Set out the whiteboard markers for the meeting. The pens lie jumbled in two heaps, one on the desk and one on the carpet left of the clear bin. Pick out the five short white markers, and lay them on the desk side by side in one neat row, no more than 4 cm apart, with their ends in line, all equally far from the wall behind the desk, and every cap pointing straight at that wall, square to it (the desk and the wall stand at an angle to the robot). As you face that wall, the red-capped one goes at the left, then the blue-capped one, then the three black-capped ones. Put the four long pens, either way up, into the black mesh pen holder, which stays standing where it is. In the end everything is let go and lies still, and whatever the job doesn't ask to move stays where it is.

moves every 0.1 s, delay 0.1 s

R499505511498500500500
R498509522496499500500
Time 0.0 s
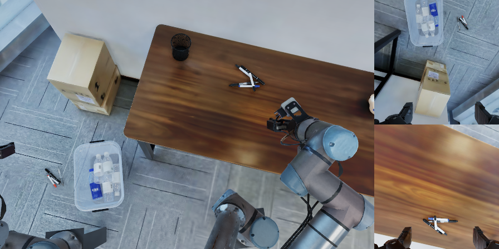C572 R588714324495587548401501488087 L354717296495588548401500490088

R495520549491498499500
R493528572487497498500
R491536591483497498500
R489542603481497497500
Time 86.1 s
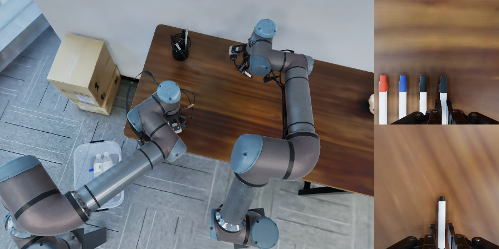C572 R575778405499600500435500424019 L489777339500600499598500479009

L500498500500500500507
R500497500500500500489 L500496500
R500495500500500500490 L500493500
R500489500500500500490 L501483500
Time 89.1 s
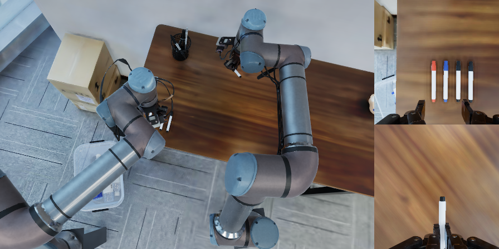C572 R551754390500600500416500446009 L464752339500600500598500479065

R406506419500540500490 L387486521500500500522
R405506418500540500490 L386486521500500500508
R405506418500540500490 L386486520
R405506418500540500490 L386486520
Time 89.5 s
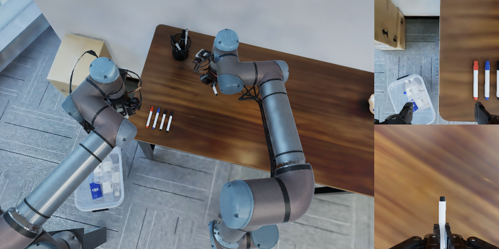C572 R531756373500600500404500472009 L440749343500600500598500479087

R409505421500538500490 L390487519
R413505425500536500490 L394488518
R430504438500530500490 L413490514
R445503451500523500490 L431492511
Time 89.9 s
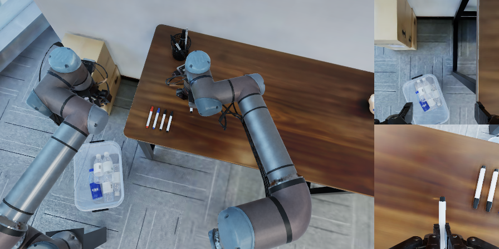C572 R507758351500600500400500508009 L411745349500600500598500479087

R464502468500515500490 L455494507
R479501480500509500490 L473496504
R489500489500505500490 L486498502
R495499495 L493499500
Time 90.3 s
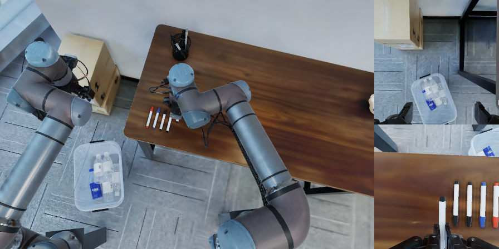C572 R499758344500600500402500519009 L401744350500600500598500479087

R498499497 L496500500
R499499498 L498500500
hold
hold
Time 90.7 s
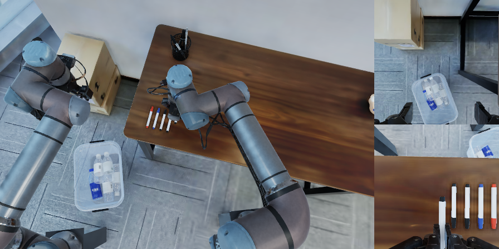C572 R498758343500600500402500521009 L400744350500600500598500479087

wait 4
R499508497
R498516493
R497530488
R495543483
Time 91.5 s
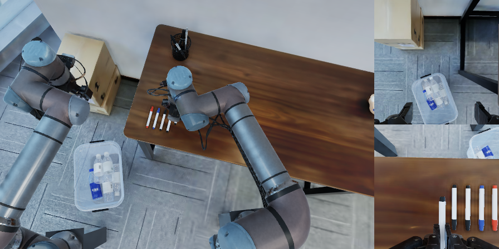C572 R498760342500600500402500521009 L400744350500600500598500479087

R496545485
R497544488
R498537492
R499532495
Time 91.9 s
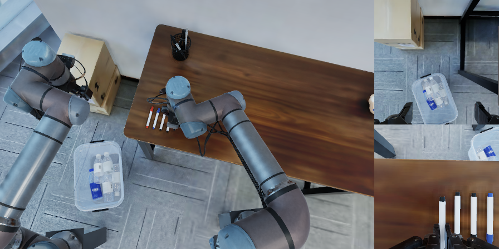C572 R497770339500600500402500521009 L400744350500600500598500479087

R499525497
R499518499
R499512500
R499508500
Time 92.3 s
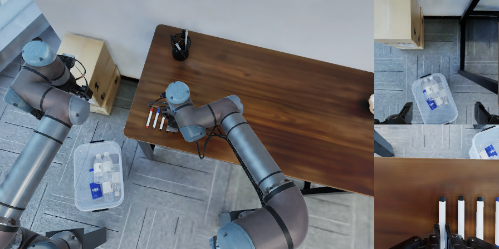C572 R497776338500600500402500521009 L400744350500600500598500479087

R500505500
R500503500
R500502500
hold
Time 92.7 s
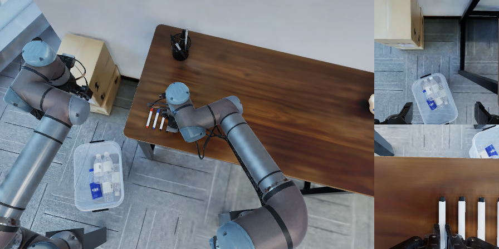C572 R497777338500600500402500521009 L400744350500600500598500479087

hold
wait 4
R500500500500500500514
R500499500500500500507
R500499500500500500507
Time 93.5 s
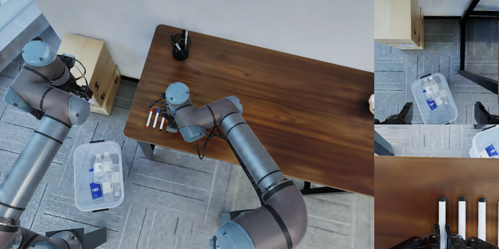C572 R497777338500600500402500521009 L400744350500600500598500479087

R500499500500500500507
R500496500500500500505
R500494500500500500495
R500484500
